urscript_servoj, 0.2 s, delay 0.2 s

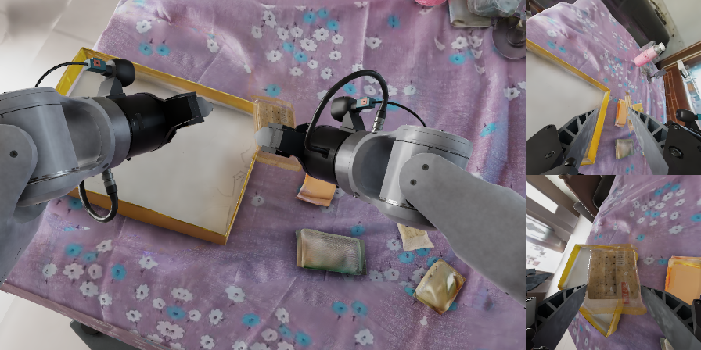R joints -56 -36 35 -110 120 22 -36, 455 -70 128, 49 52 -69, 2 -81 -59, 69. L joints 68 -57 -64 -112 -118 42 57, 465 41 185, 49 -55 -67, -5 -79 61, 46. Camera 101 -4 859, 39 -5 -92, -3 -100 4
servoj([-0.9789, -0.6282, 0.6181, -1.9216, 2.0983, 0.3837, -0.6242]) # right
rq_move(41) # right
servoj([1.1926, -0.9992, -1.1143, -1.9525, -2.0665, 0.7315, 1.0023]) # left
rq_move(114) # left

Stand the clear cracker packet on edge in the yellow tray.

servoj([-1.0001, -0.6385, 0.6394, -1.9207, 2.1342, 0.3543, -0.5690]) # right
rq_move(50) # right
servoj([1.1486, -1.0214, -1.0762, -1.8989, -2.1437, 0.6961, 0.9872]) # left
rq_move(148) # left
